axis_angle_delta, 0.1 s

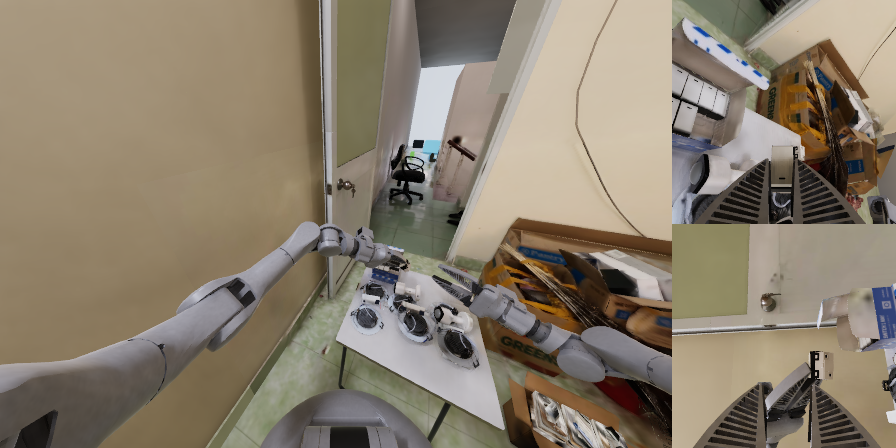R 514 -324 213, 70 70 11, 2 14 -99, 43. L 596 -218 187, 27 -81 -52, -26 -58 77, 20. Base. Camera 39 26 686, 86 1 -50, 1 -100 -1

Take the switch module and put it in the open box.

right position: -0.5 -0.6 0.0; rotation: -0.79 0.17 -0.59 0.2; gripper: 4.5
left position: 0.6 -0.2 -0.2; rotation: 0.82 -0.57 0.02 4.7; gripper: 0.9
base: 0.0 0.0 0.0
